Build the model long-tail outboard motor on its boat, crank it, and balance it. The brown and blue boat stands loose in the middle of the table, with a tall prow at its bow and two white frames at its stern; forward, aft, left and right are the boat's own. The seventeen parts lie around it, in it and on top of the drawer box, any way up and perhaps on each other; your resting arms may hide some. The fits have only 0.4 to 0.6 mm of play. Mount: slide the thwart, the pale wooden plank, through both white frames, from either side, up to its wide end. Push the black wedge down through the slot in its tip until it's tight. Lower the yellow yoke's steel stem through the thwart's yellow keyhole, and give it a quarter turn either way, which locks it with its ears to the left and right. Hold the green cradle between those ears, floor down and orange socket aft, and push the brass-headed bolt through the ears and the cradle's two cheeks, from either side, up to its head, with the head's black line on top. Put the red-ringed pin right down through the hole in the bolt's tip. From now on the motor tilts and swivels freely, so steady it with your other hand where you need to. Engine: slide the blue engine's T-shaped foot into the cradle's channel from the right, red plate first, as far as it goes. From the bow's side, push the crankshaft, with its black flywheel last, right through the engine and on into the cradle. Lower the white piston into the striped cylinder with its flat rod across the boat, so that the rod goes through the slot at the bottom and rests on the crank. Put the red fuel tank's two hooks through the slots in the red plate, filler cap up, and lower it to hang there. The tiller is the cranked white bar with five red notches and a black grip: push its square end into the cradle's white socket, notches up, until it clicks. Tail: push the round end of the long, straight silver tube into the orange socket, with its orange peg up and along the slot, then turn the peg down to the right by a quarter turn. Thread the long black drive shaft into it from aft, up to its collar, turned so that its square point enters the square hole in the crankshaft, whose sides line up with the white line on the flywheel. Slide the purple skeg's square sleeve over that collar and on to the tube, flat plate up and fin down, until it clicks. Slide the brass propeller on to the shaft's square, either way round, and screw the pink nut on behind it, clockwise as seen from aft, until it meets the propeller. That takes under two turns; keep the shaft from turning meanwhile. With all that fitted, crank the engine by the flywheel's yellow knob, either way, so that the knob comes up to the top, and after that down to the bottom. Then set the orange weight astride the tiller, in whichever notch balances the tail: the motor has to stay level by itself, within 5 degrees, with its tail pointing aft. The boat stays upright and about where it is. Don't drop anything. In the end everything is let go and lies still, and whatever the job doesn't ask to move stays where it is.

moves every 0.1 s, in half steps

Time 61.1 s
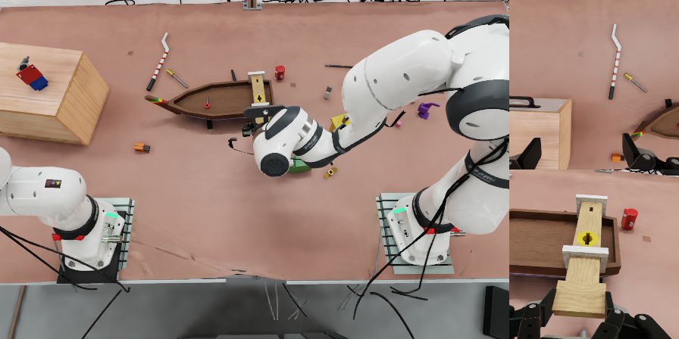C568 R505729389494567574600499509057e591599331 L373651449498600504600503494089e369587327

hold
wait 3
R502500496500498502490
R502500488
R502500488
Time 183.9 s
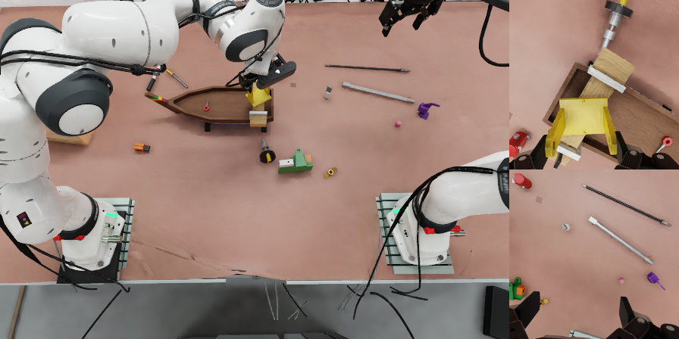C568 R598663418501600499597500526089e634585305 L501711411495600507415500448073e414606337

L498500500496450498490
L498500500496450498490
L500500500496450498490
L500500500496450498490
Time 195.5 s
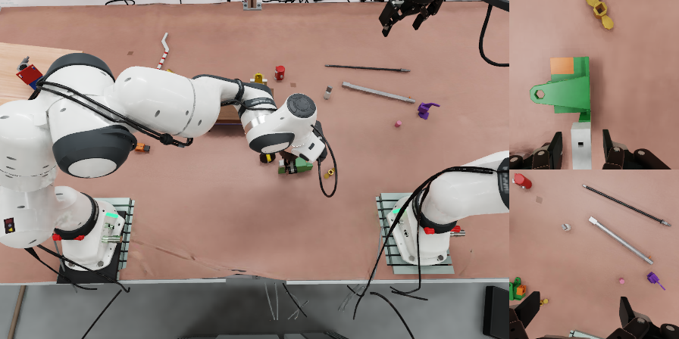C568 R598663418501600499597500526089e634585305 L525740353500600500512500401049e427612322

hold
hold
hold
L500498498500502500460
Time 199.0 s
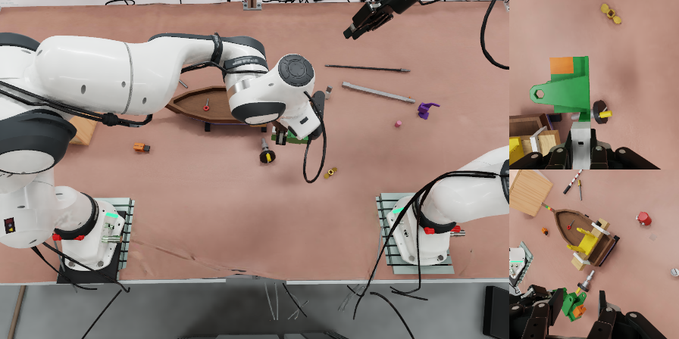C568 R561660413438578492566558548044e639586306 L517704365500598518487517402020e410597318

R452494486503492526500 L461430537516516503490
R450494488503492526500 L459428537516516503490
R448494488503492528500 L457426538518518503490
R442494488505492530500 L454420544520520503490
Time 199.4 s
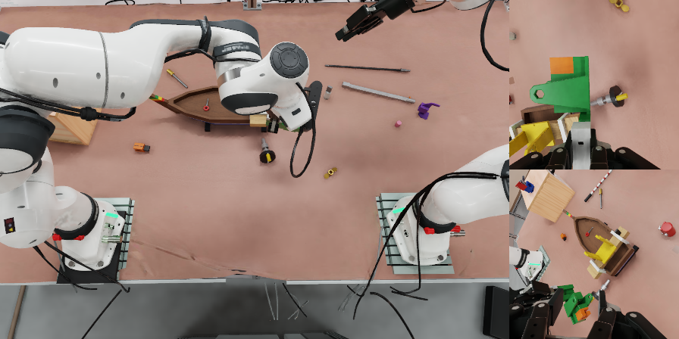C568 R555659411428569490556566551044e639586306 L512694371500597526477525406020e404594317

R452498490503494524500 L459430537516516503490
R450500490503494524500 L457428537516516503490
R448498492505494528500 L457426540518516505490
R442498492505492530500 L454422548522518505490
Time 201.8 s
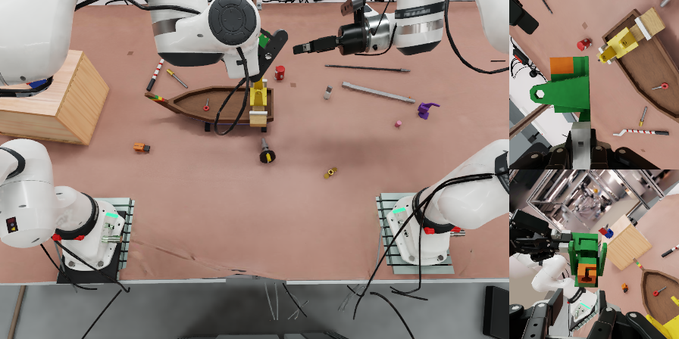C568 R525661403402515489504576565044e632586320 L488651403498576565442552437020e380586312

R460498505500496508500 L498492498
R458496505500496508500 L500496498
R460496507500496508500
R466496507502496506500
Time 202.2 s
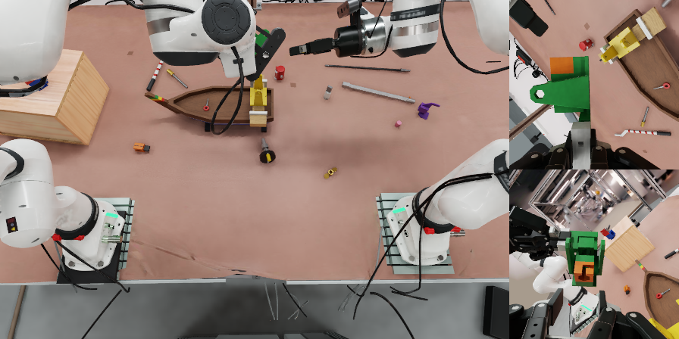C568 R522662402401513489503576564044e631586321 L487650403500576565442553438020e378585312

R470494509502496506500 L504502498
R474492511502496504500
R474492511500496504500
R476492509
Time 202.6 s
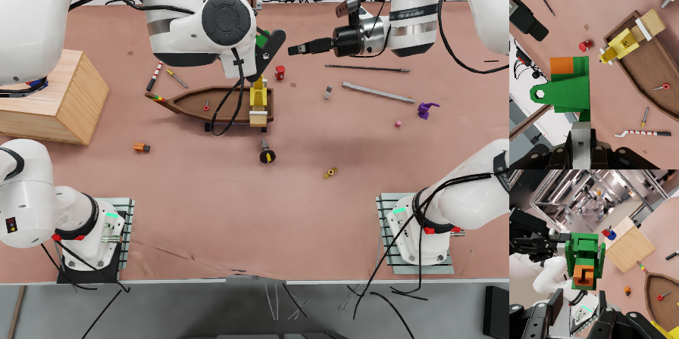C568 R521662402401512488502576565044e630586321 L488650403500576565442553438020e378585311

R478496509
R484502507
R492502504
hold
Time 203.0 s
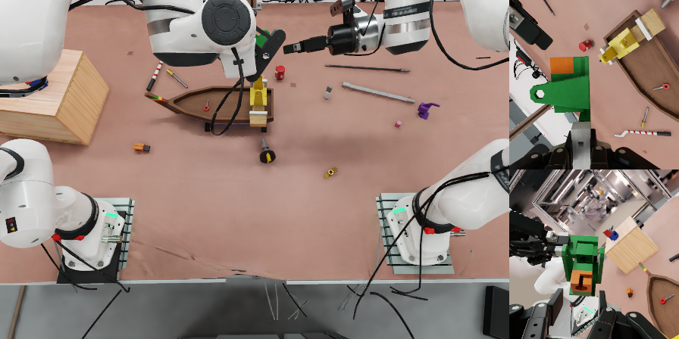C568 R518662404402511487500576565044e628586324 L488650403500576565442553438020e378585312

hold
R504494498
R504494496
R504494496
R504496496
R504496496
R504496496
R504496496
R504496496
R504496496
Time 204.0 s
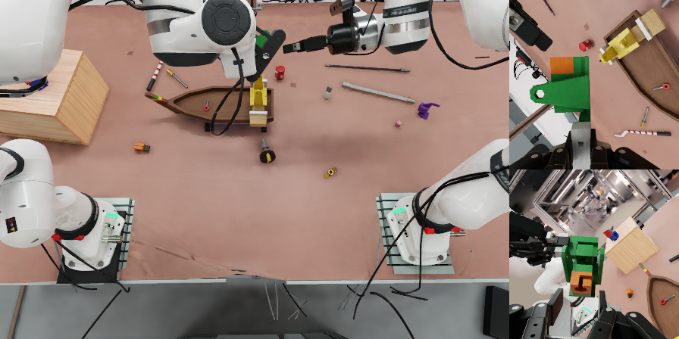C568 R518661404402511487500576565044e627586324 L488650403500576565442553438020e378585312

R504498496
R504500496
R504504496
R504504498
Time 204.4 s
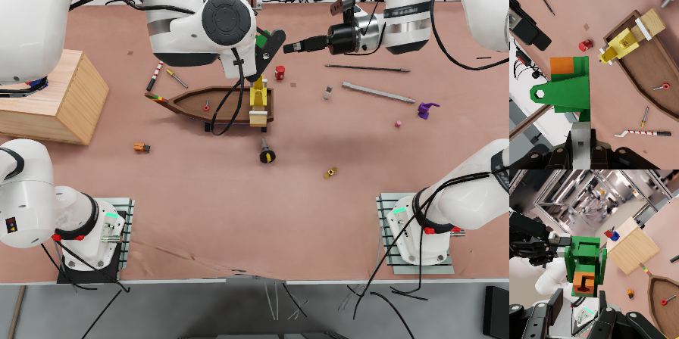C568 R518661403401511486499576565044e628586324 L488651403500576565442553438020e378585312

R502502500
hold
hold
hold
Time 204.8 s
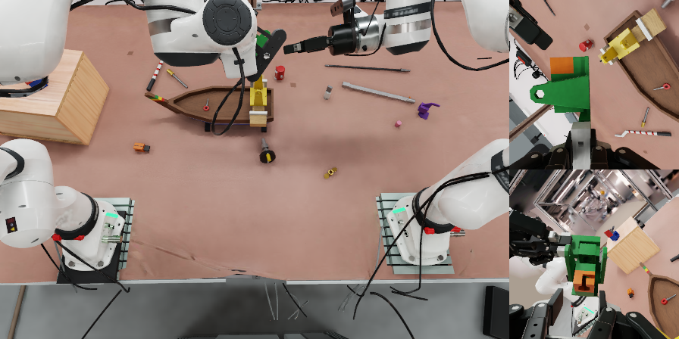C568 R518661403401511487499576565044e628586323 L488650403500576565442553438020e379585312

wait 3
R490500502
R480500499502502500500
R470500497
R462502493
R458504493
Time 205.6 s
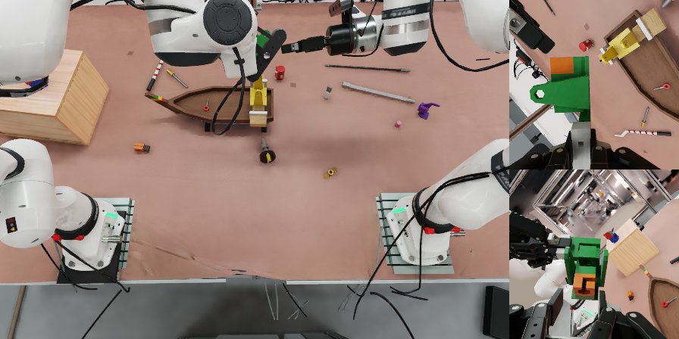C568 R516661403401510488500576565044e628586323 L488650403500576565442553438020e379585312

R460506495
R466506499
R468508501
R466508503
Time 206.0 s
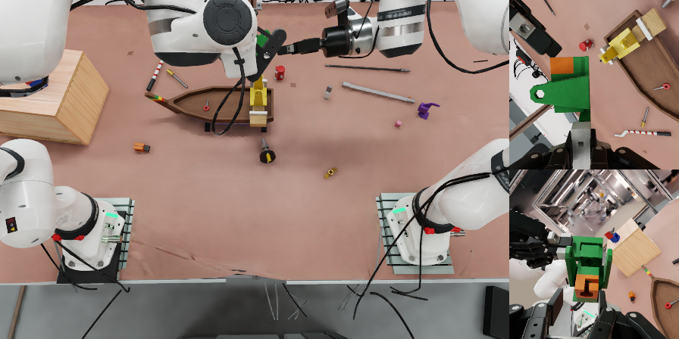C568 R514661402401510488500576565044e627586323 L488650403500576565442553438020e379585312

R466508505
R462510505
R462510505
R466512507
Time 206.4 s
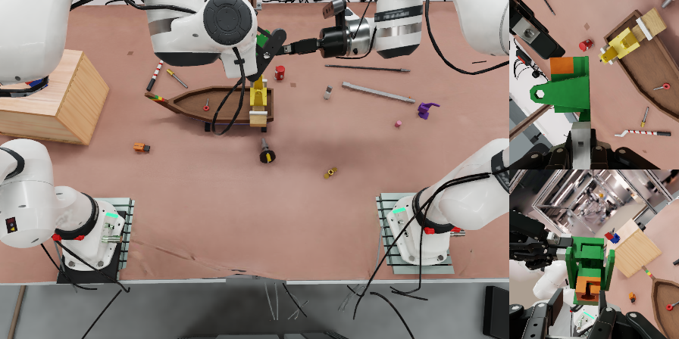C568 R512660401401510489500576565044e627586323 L488650403500576565442553438020e379585312

R468512507
R470512507
R472512507
R472512507
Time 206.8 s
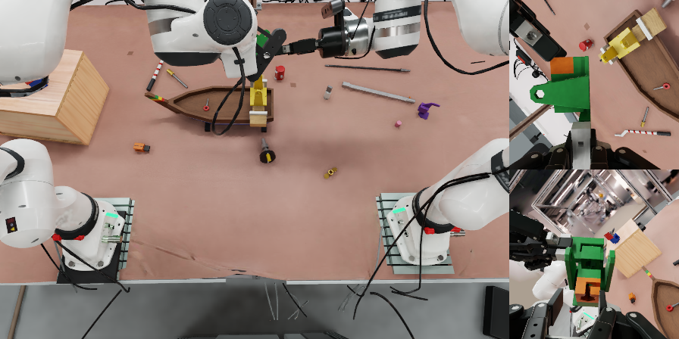C568 R511661401401510489500576565044e627586323 L488650403500576565442553438020e379585312

R476512507
R484510507
R494508508
R500502504
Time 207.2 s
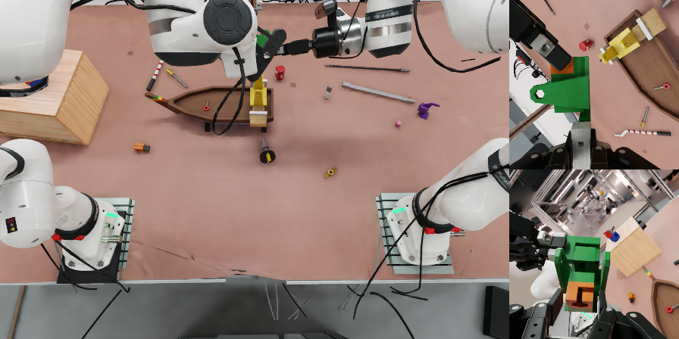C568 R507663402401511487500576565044e623587326 L488650403500576565442553438020e379585312

R504496500
R506494498
R506494498
R506494496
R506494496
R506494496
R506494496
R506494496
R506494496
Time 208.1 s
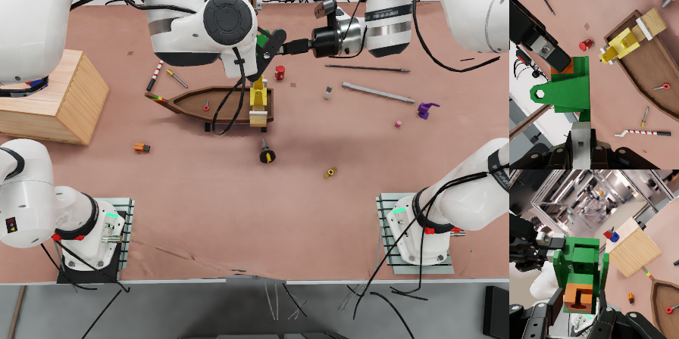C568 R507662402401511487500576566044e623587326 L488650403500576565442553438020e379585312

R506498496
R506500496
R506502496
R504502498
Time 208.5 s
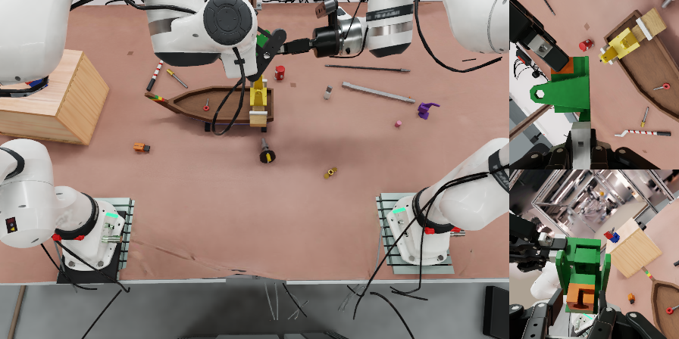C568 R508662402401511488500576566044e624587325 L488650403500576565442553438020e379585312

hold
hold
hold
hold
R500500500500500498460
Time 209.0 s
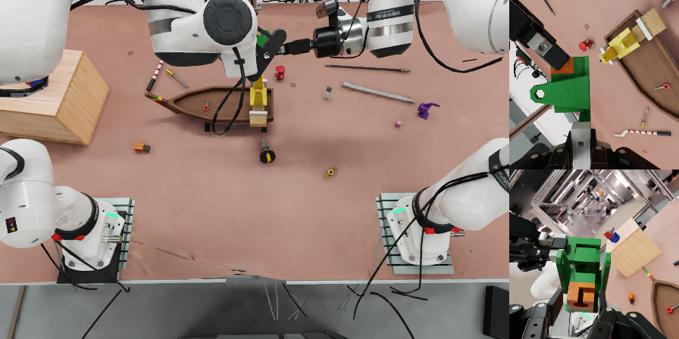C568 R508662402401511488500576565044e624587325 L488650403500576565442553438020e379585312

R500500500500500498460
R500500500500500498460
R498500498500498500471
R498500498500498500471
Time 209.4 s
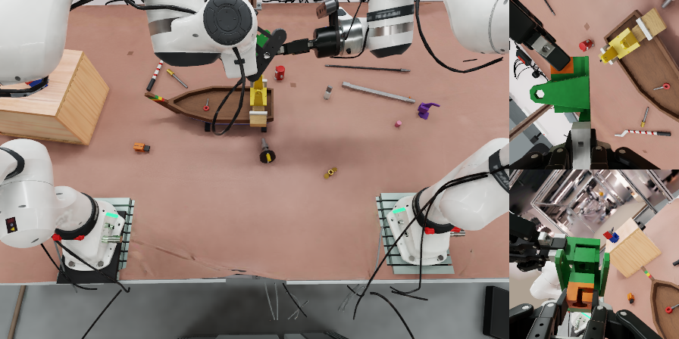C568 R508662402401511488500576565029e624587325 L488650403500576565442553438020e379585312

R498500498500498500471
hold
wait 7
L500502500500500500514
L500502500500500500514
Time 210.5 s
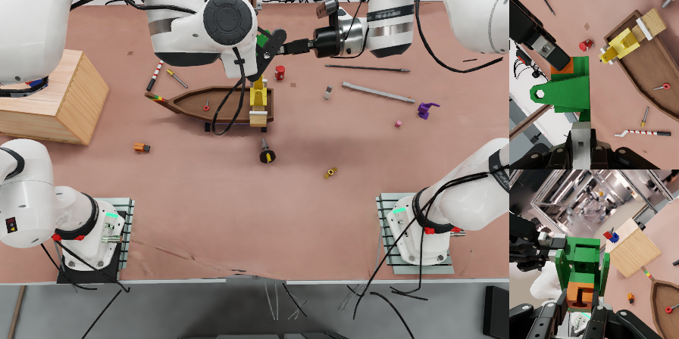C568 R508662402401511488500576565029e624587325 L488650403500576565442553438020e379585312

L500502500500500500514
L498502500500500500507
hold
R500500504
R500500504
R500500504
R500500504
R500500504
R500500504
R500500504 L498496496
R500502504 L498488492
R500502504 L498482486
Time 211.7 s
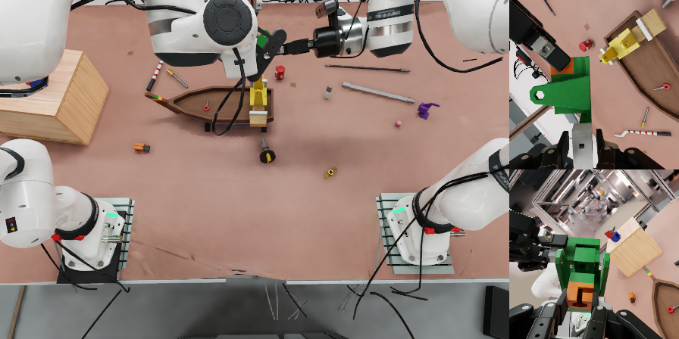C568 R508662401401511487500575566029e624587325 L488651403500576565442553438034e379585312

R500502504 L499474480
R500502504 L497462472
R500502502 L495452466
L492434456
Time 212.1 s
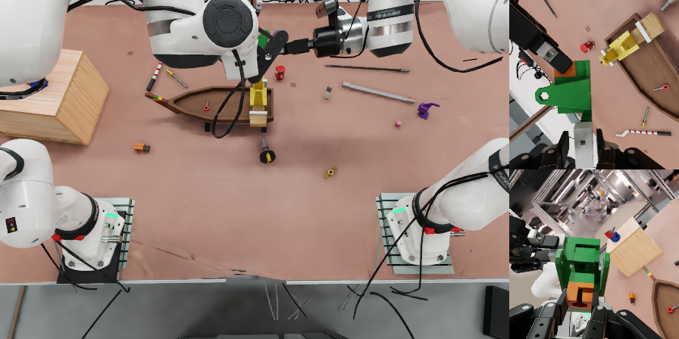C568 R508662402401511487500576565029e624587325 L489647400500575566442554439034e378585311

L492424448
L492438456
L493460468
L493482480494500502500
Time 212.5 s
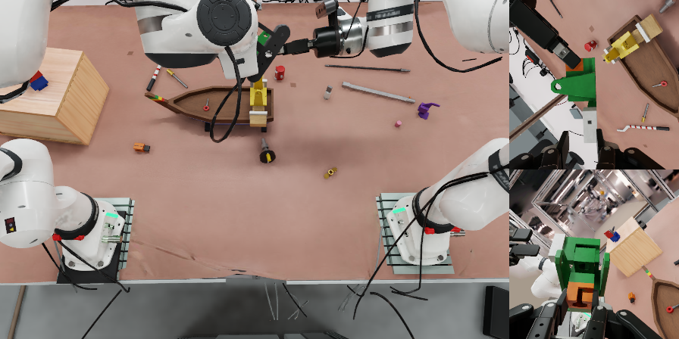C568 R508662402401511487500576565029e624587325 L489640396501574567443555440034e375585309

L494494488494498504500
L494496488494498504500
L496496488494500502500
L500494488494500502500
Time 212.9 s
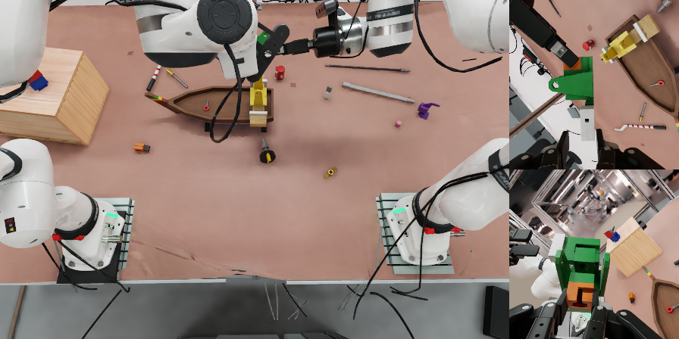C568 R508662402401511487500576565029e624587325 L488639395500575566443554438034e375585309

L500494492
L500496496
hold
hold
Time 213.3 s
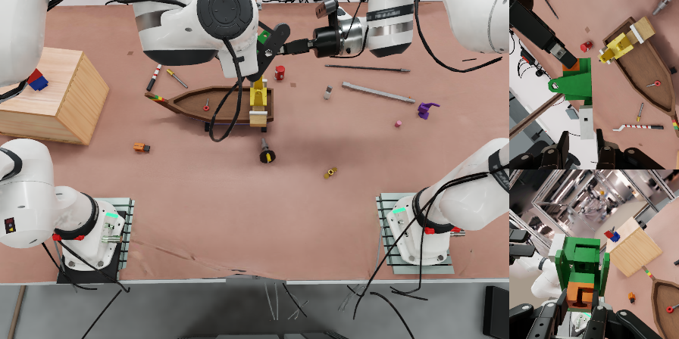C568 R508662402401511487500576565029e624587325 L488639394499576565443553438034e375585309

hold
hold
hold
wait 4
R502514502510496488490
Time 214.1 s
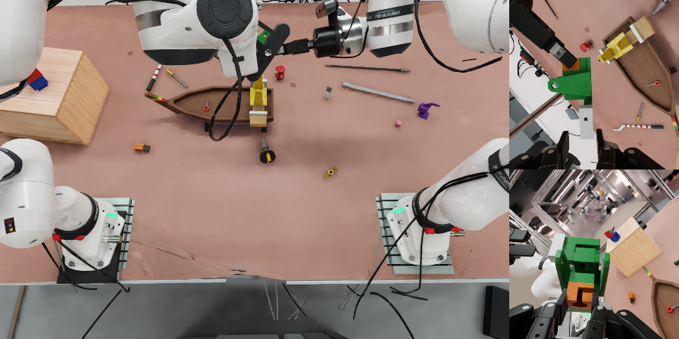C568 R508662402402511487500575566029e624587325 L488639394499576565442553438034e375585309

R504526504521494477490
R506532510531492467490
R502528512535490465490
R500518512539488465490
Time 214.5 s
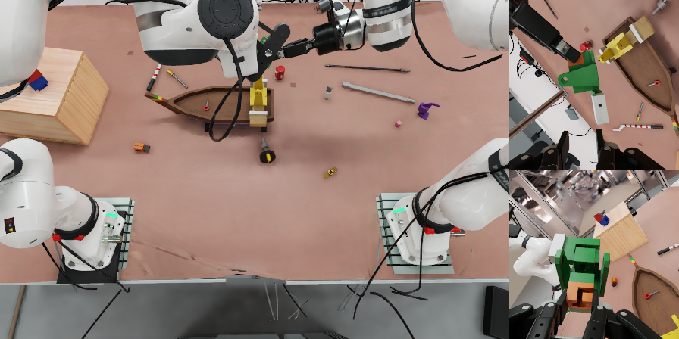C568 R509668403405528484507565576029e623587325 L488639394499576565442553437034e375585309

R498512512539488467490
R497510516541488469490
R497508516541490469490
R499514516543488471490
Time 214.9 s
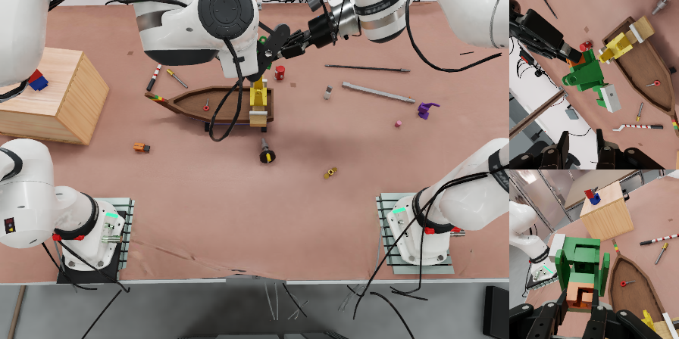C568 R509671406413547486510546588029e623587325 L488639394499576565442552437034e376585309

R498518514543488473490
R498530514543486473490
R498540514547486476490
R498560514549484478490
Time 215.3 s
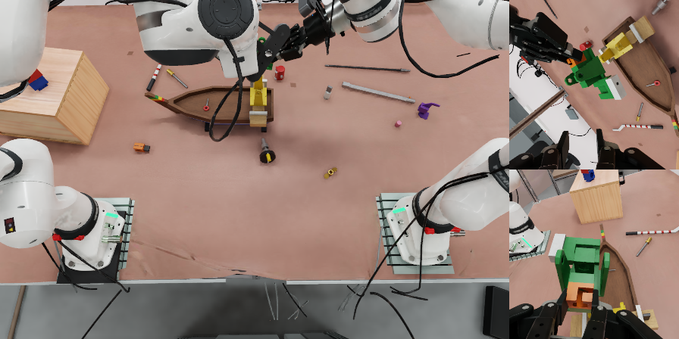C568 R510675409421561492509525596029e621587324 L488639394499576565442552437034e376585309

R498574512547482478490
R500566506535486483490
R502568502526488487490
R502560500520490491490
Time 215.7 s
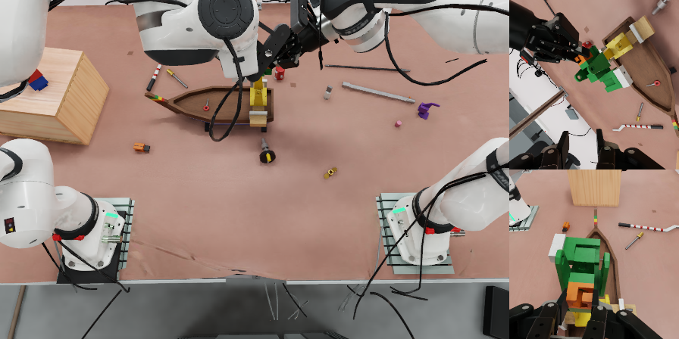C568 R509684411427568498504508600029e618588326 L488639394499576565442553437034e376585309

R504556498518492493490
R502548496516494493490
R500542494512496496490
R498534492508498498490
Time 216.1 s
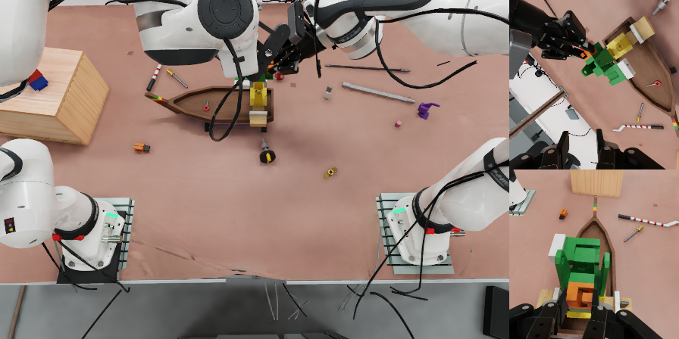C568 R510690412429571499502502600029e616588328 L488639394499576565442553438034e376585309

R498528492
R496526492
R496524492
R496526492
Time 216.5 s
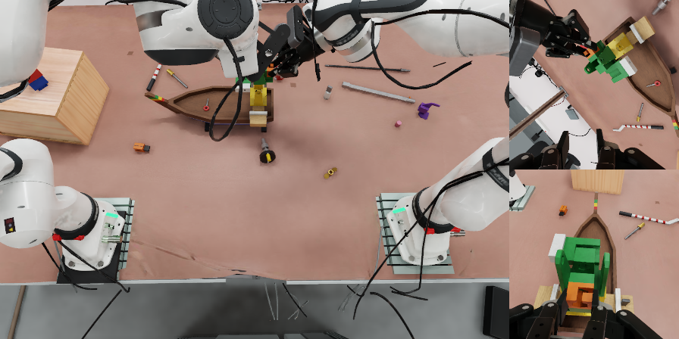C568 R510694412430571499501502600029e615589329 L488639394499576565442553438034e376585309

R496522492
R496518492
R496512492
R496506492
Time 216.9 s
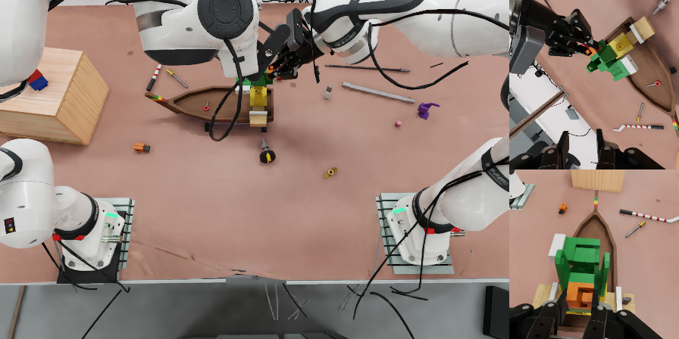C568 R510696412430571499501502600029e614589329 L488639394499576565442553438034e376585309

R496504492
R496504492
R498504492
R500504492
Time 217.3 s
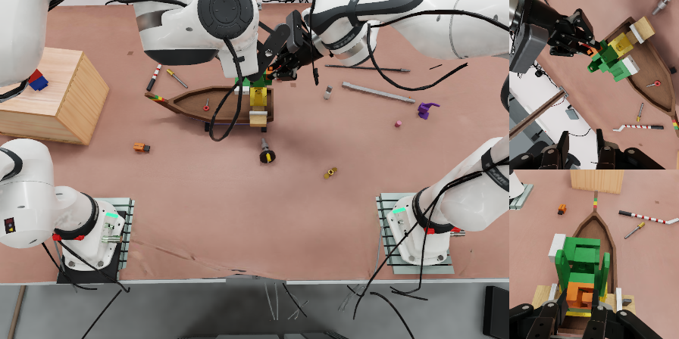C568 R510696411429571501501500600029e614589329 L488639394499576565442553438034e376585309

R502500496
hold
R502496500
R502496500
R502496500
R502496500
R502496500
R502496500
R502496500
R502496500
R502500500
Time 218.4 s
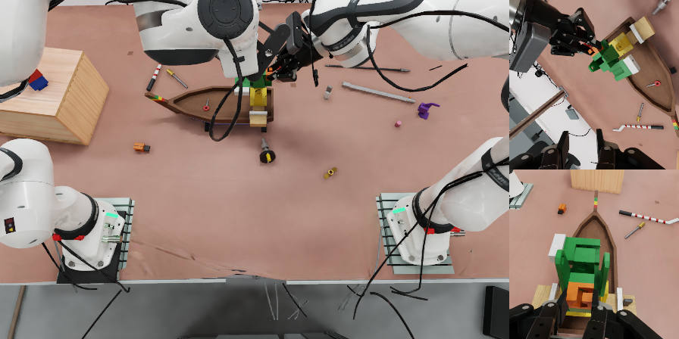C568 R510696411429571501501500600029e614589329 L488639394499576565442553438034e376585309

R502504500502498500490
R502508500
R502512500
R502514500
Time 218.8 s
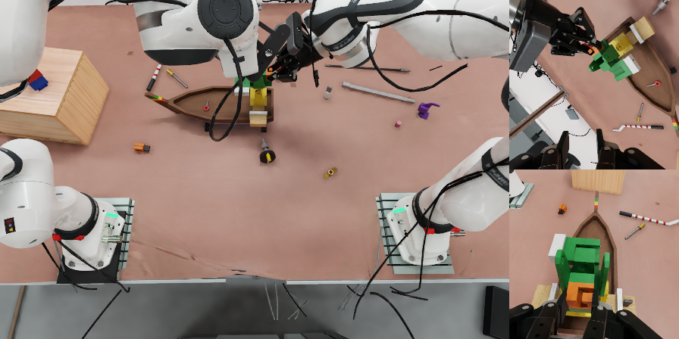C568 R510697411429570501500499600029e614589329 L488639394499576565442553438034e376585309

R502514500
R502514502
R500514502
R500514504
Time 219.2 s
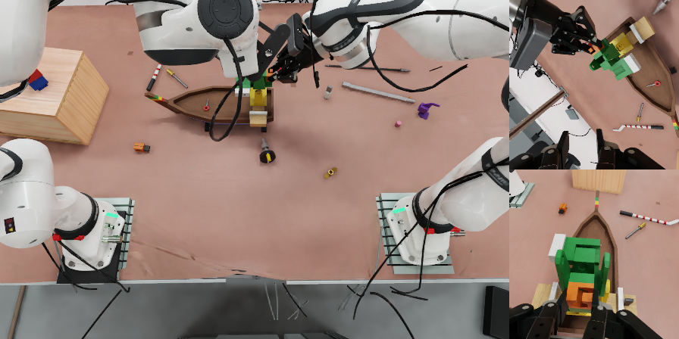C568 R510697411429570501500499600029e614589329 L488639394499576565442553438034e376585309

R500516504
R500516504
R498518504
R498516506
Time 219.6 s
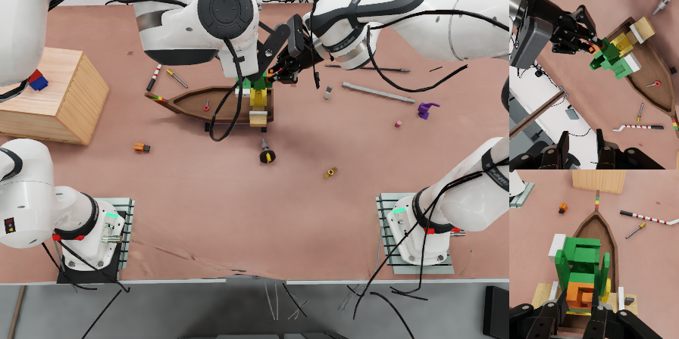C568 R510698410429570501500499600029e614589329 L488639394499576565442553438034e376585309

R498516506
R498514506
R498514506
R496514506
R496512506
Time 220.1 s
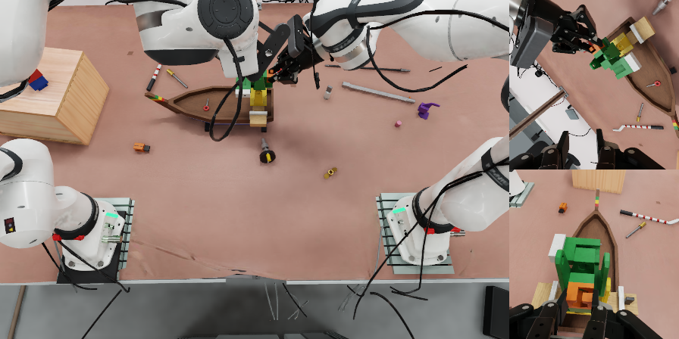C568 R510698410429570501500499600029e614589329 L488639394499576565442553438034e376585309

R496512506
R496512506
R496512506
R498512506
R498512504
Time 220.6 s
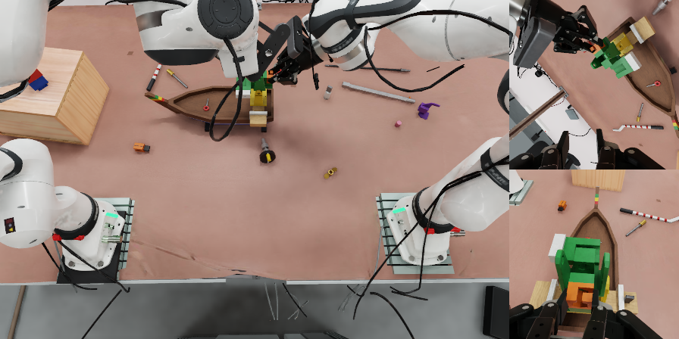C568 R510700411430571501500499600029e613590330 L488639394499576565442553437034e376585309

R496500502
R494484502
R496476500
R498478496
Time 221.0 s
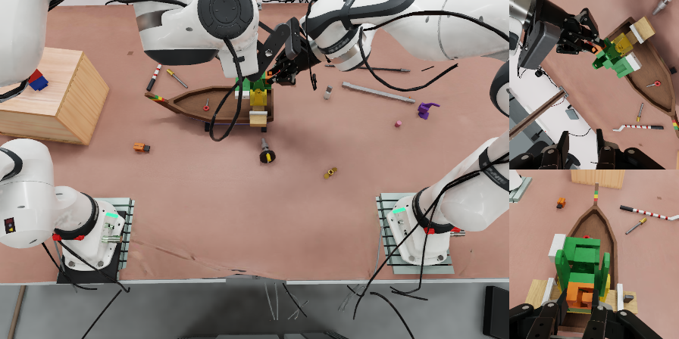C568 R509702412430571501500499600029e611590331 L488639394499576565442553437034e376585309

R502482494
R506484494
R506488494
R508492494
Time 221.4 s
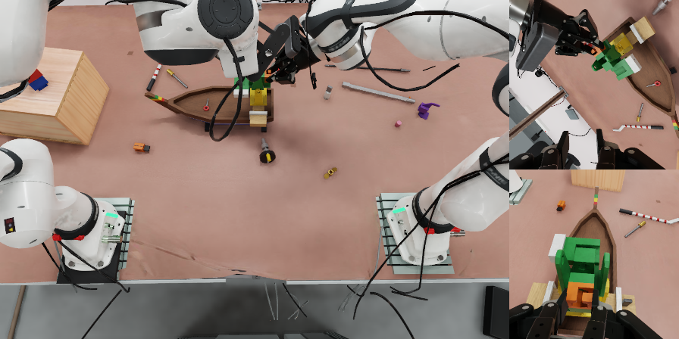C568 R509700412429571501500498600029e612590331 L488639394499576565442553437034e376585309

R510496494
R508500494
R506502494
R502504494
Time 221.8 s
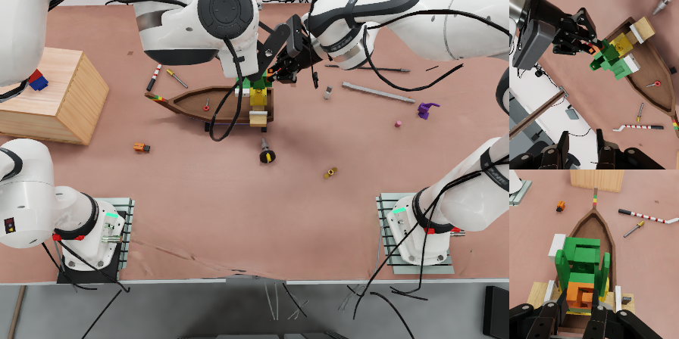C568 R510699412429570502501498600029e613590330 L488639394499576565442553437034e376585309

R500504494
R498504494
R498502496
R498502496
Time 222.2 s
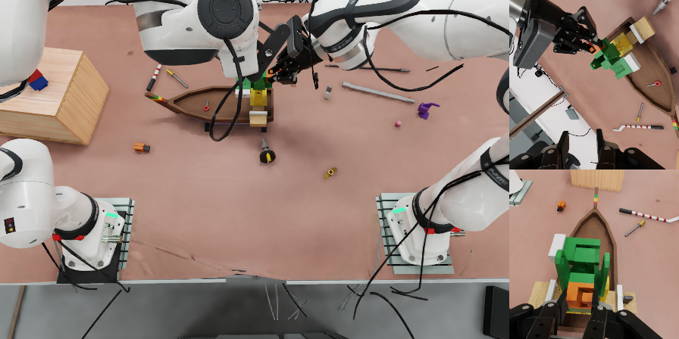C568 R510699411429571501501499600029e613590330 L488639394499576565442553437034e376585309

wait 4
R498510500
R500520500
R500530500
R498538502
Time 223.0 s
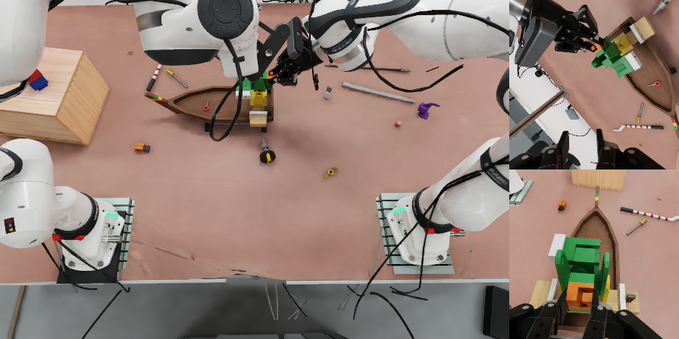C568 R510700410429571501501500600029e613590330 L488639394499576565442553437034e376585309

R496544506
R496554506
R494560506
R494560506
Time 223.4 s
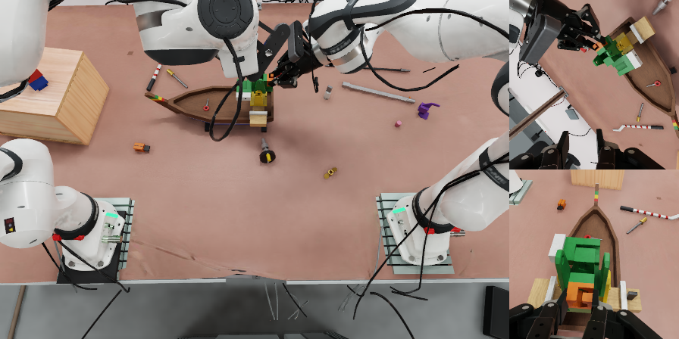C568 R511704411428570501501500600029e611590332 L488639394499576565442553437034e376585309

R494556504
R494558504502498498490
R494560504
R494562504
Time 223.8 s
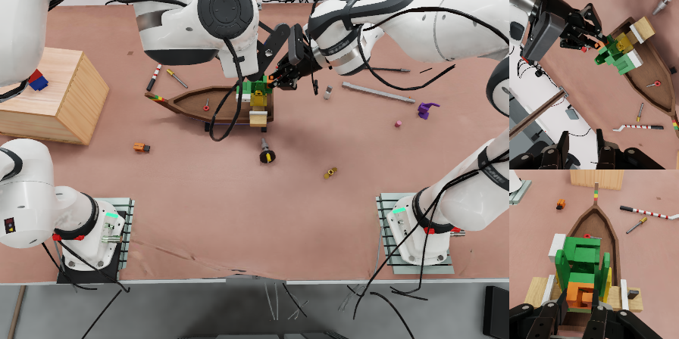C568 R511706411427569501502500600029e610591333 L488639394499576565442553437034e376585309

R494558504
R494556504
R494554504
R494552502
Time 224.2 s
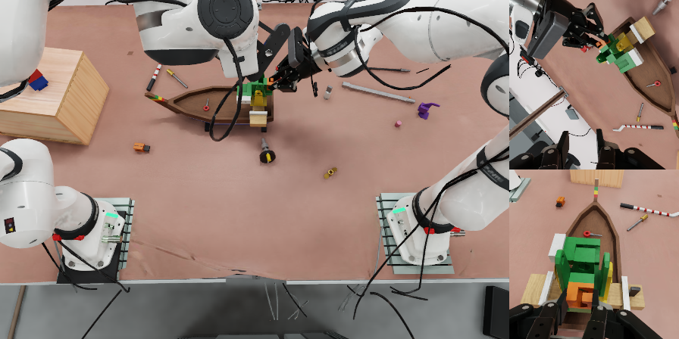C568 R511709411427569501502500600029e609592334 L488639394499576565442553437034e376585309

R492550502
R492546502
R492544502
R492542502
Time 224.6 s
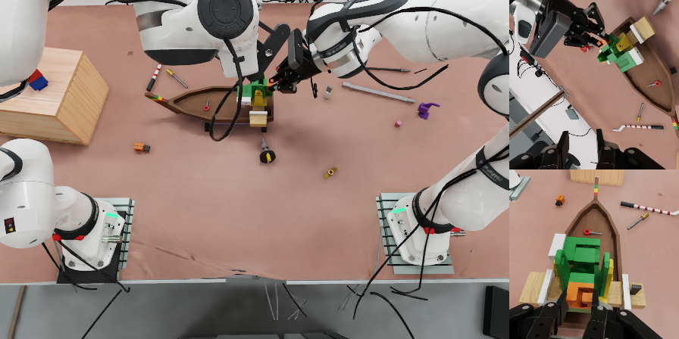C568 R511710411427569501502500600029e608592335 L488639394499576565442553437034e376585309

R492540502
R492538502
R492538502
R492534502
